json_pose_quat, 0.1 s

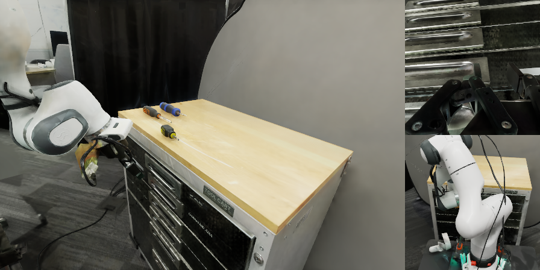R 545 182 -140, 48 -6 -88, 10 100 -1, 40. Camera 320 -367 265, 62 67 -41, 75 -65 7
{"arm": {"position": [0.545, 0.182, -0.140], "rotation": [0.248, 0.044, 0.968, -0.019], "gripper": 0.040}}

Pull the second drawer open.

{"arm": {"position": [0.561, 0.170, -0.149], "rotation": [0.248, 0.054, 0.967, -0.017], "gripper": 0.051}}
